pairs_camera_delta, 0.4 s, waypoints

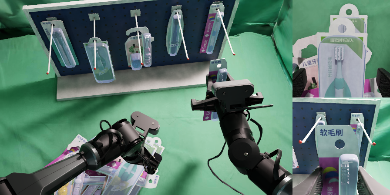R 177 -44 725, -10 -74 67, 99 -12 2, 40. L -24 163 830, 12 32 94, 87 43 -25, 89. Camera 908, -2 -49 -87

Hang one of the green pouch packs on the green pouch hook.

R: position x=+0 y=+0 z=+0 grip=-11 | L: position x=+0 y=+5 z=+6 rotation rx=-0.3 ry=+0.0 rz=+0.9 grip=-1
